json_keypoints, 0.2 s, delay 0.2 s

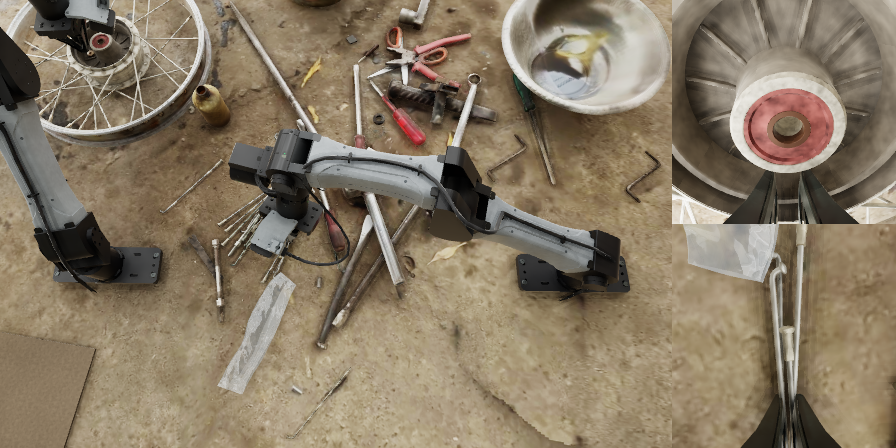R 66 93 3, -33 13 -94, 39 92 -1, 8. L 448 536 86, -2 4 -100, -99 -10 1, 16. Camera -141 -11 767, 29 2 -96, 2 -100 -1
{"right": {"points": [105.3, 77.3, 115.1, 60.6, 79.9, 2.9, 71.6, 105.9, 2.6]}, "left": {"points": [450.2, 531.2, 205.8, 430.5, 534.6, 86.1, 466.3, 538.3, 85.8]}}

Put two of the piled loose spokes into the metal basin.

{"right": {"points": [105.1, 67.0, 140.3, 65.2, 83.8, 27.9, 73.0, 102.2, 29.7]}, "left": {"points": [448.9, 531.2, 231.9, 430.1, 534.7, 111.9, 466.9, 538.5, 112.0]}}
